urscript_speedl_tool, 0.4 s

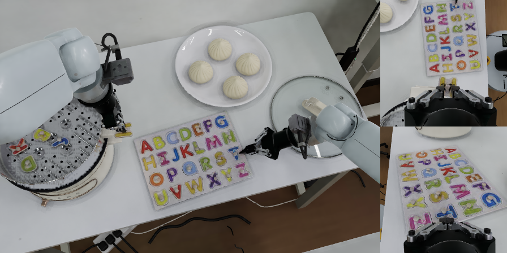R 152 1057 399, -72 70 -1, -2 -1 100, 0. L -160 823 375, 13 99 1, 23 -2 -97, 8. Camera 1071, 0 91 42, 100 0 0

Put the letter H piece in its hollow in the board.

speedl(in_tool([0.000, 0.000, 0.000, 0.00, 0.00, 0.00]), a=5) # right
rq_move(255) # right
speedl(in_tool([0.031, 0.011, 0.132, -0.17, -0.01, 1.07]), a=5) # left
rq_move(255) # left
